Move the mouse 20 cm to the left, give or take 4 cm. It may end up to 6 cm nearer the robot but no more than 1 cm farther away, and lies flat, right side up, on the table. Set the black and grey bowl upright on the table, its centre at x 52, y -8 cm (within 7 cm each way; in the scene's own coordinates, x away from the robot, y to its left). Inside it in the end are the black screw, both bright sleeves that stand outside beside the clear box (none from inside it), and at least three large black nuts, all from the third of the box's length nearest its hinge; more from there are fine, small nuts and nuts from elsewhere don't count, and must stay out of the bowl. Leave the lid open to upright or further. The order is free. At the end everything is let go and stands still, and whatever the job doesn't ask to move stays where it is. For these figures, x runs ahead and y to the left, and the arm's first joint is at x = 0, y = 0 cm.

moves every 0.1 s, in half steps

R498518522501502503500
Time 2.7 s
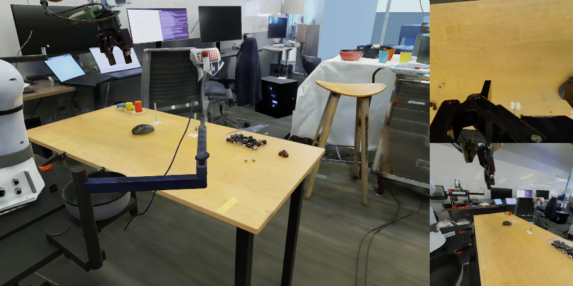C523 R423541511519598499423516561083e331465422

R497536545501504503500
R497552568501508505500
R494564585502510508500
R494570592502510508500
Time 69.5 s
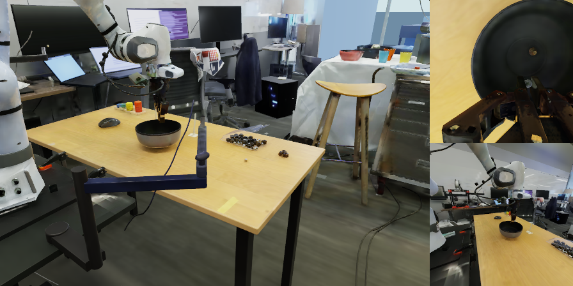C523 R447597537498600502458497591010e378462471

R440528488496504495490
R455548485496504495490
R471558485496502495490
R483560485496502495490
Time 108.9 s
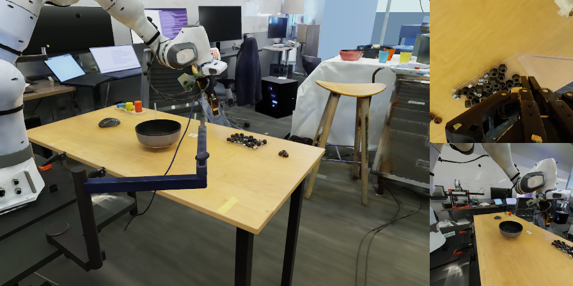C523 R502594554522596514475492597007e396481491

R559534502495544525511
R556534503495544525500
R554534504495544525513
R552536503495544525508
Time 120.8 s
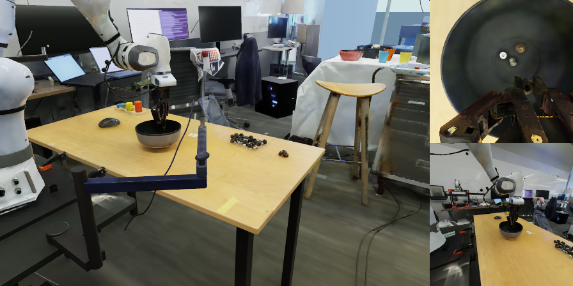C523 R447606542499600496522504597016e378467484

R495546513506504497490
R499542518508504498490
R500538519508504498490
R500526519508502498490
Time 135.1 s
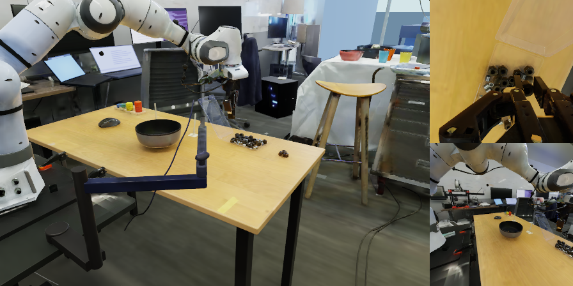C523 R516598558504600509533490594017e410502497

R409484430492512505490
R404494434493514500490
R399496438494516499490
R411496445494514499490
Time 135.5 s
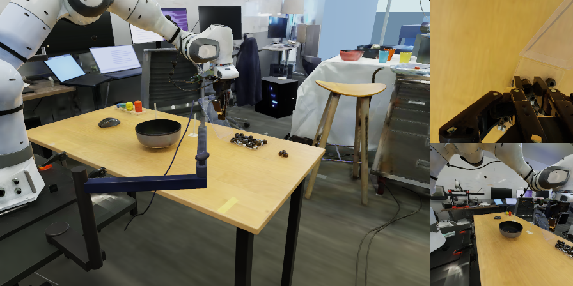C523 R506597551502600506538494592017e404491495

R401492448496514500490
R395488450497514498490
R398488452497514498490
R390488454497514498490
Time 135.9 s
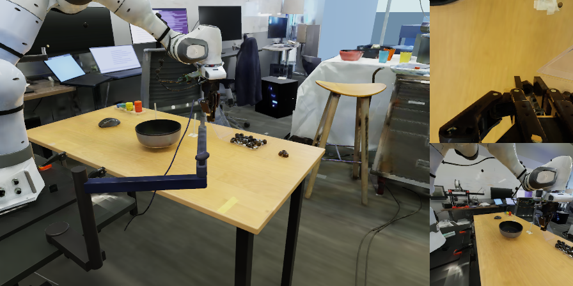C523 R495597547501600504542496590017e397483493

R385488455498514499490
R380488455498514499490
R378488456499512497490
R376488455499512497490
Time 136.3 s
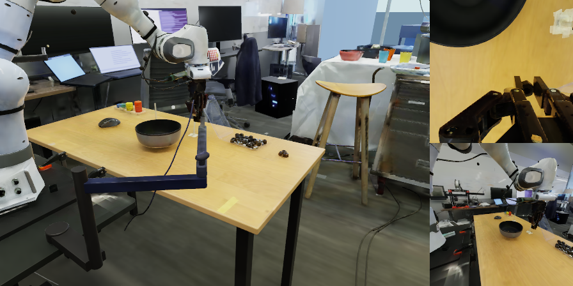C523 R481597544500600502547498588017e390476490

R373490455499512497490
R400490462499512497490
R400490462499512497490
R399492463499512497490
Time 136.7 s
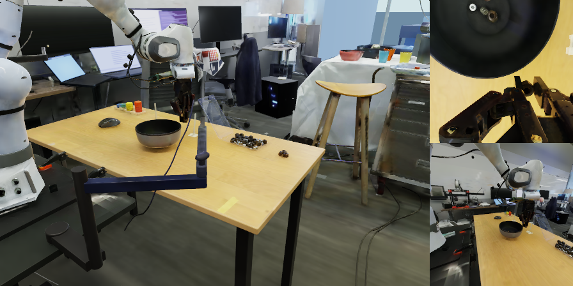C523 R468597541500600500550500587017e383470485

R389494460501512498490
R408494467501510498490
R405506467501510498490
R406516466501512498490
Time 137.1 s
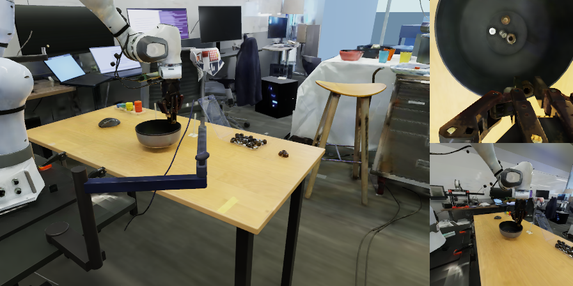C523 R457597539499600499553502585017e378466480

R408524467501512498490
R424546471502508497490
R444558476504506498490
R461558479504504498490
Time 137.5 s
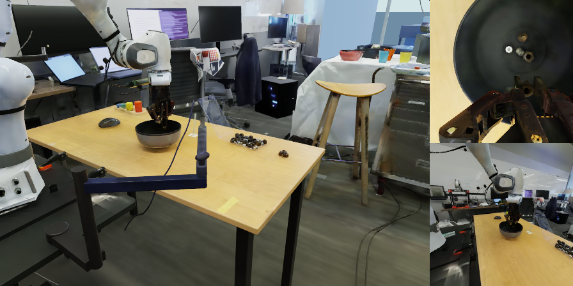C523 R448603536499600498555502584017e376465479

R474560485504506498490
R482556492504506498490
R487552495504504498490
R490546494
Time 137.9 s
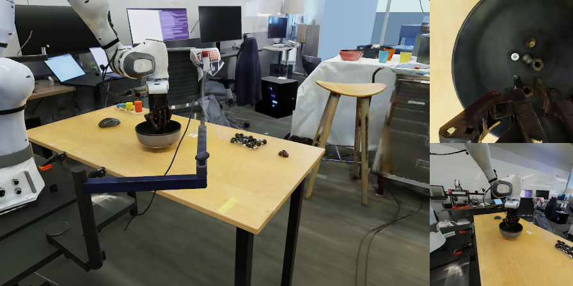C523 R447610535500600498556502583017e377467483

R491532495
R492526493
R492524493
R494524494
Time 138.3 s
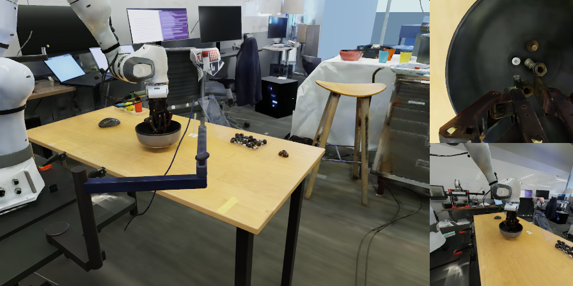C523 R446614536500600498556502583017e378468485

R495526492
R495526492
R496522491
R495516492504502500515
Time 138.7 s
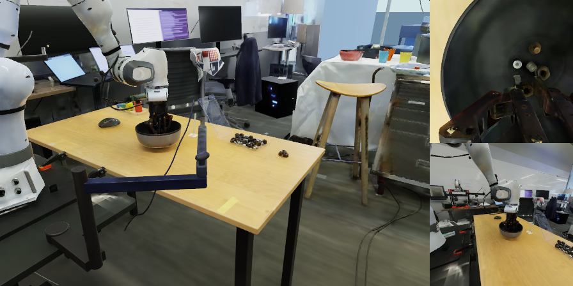C523 R446617535500600498556502583017e379469487

R497510494504502500515
R497506494504502500515
R499504495505500499508
R499504495
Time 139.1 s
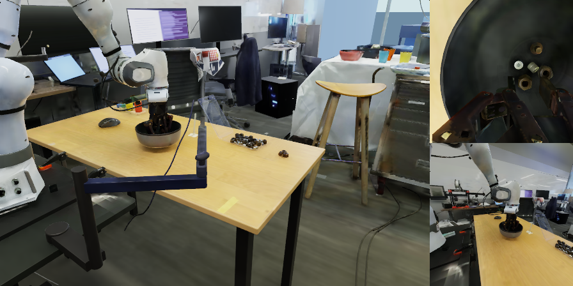C523 R446617535500600498556502583032e380470487

R498504496
R497504494
R497504494
R497504494
R497504494
R497504494
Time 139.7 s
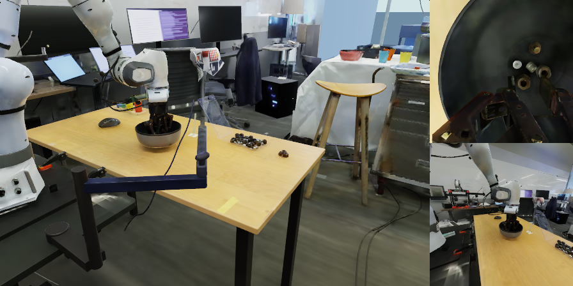C523 R446617536500600499556501583032e380470487

R495504492
R493504491
R492502493
R492502493
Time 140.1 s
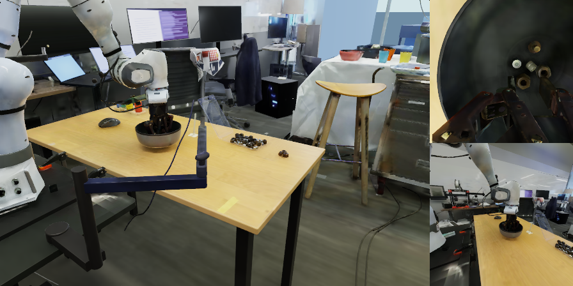C523 R447618535501600500556500583032e380470487

R492502493
R492502493
R492502493
R492502493
R492474493
R492444493
R506400497
R520362498
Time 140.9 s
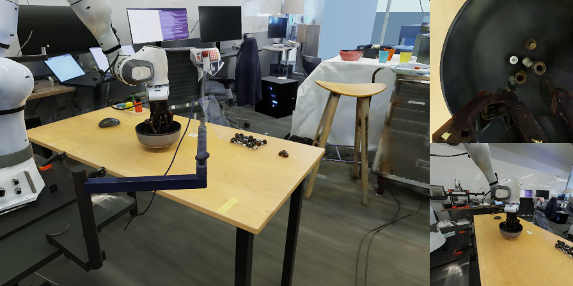C523 R448613536501600501556499583032e379468484

R543368502499506502500
R563392507500512500500
R577426508501514498500
R561460503497512498500
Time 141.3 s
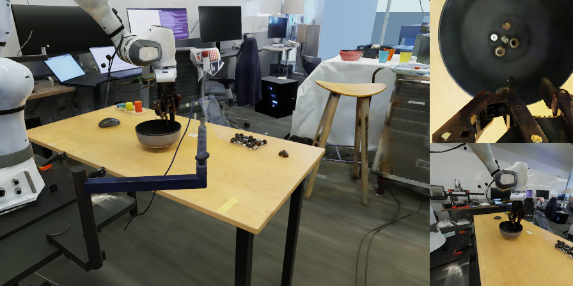C523 R457597538502600505558495581032e377464478

R569484506496512500500
R577496511496512500500
R593502515496514500500
R580504515497512501500
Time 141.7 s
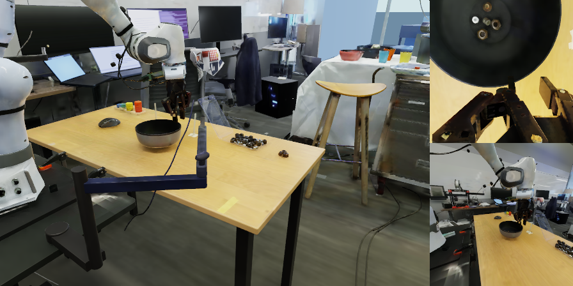C523 R467595538504600506562493578032e380467480

R585504518497510501500
R588504520499508502500
R598500523499508502500
R580500522499508502500
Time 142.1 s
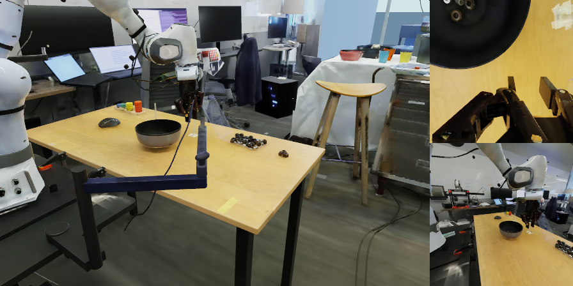C523 R479596540506600507566491575032e385471485

R583500525499508502500
R584502531499508502500
R592500533502508501500
R574500528499506502500
